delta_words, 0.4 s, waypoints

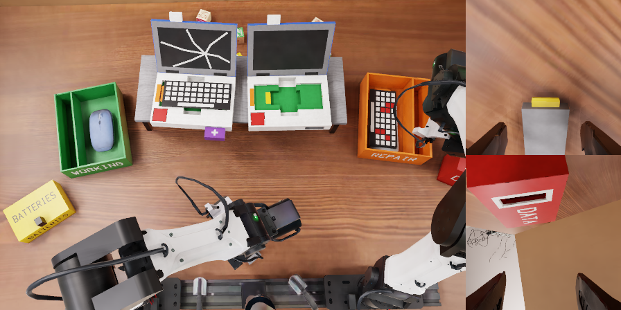R 496 740 253, 76 60 -24, 41 -16 90, 50. L 9 878 79, 0 100 0, 79 0 62, 55. Camera 902, -2 95 31, 100 2 0

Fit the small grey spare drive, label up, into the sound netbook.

R right 0 close 1 L left 2 down 6 away 2 tipaway 1 tipleft 1 open 1
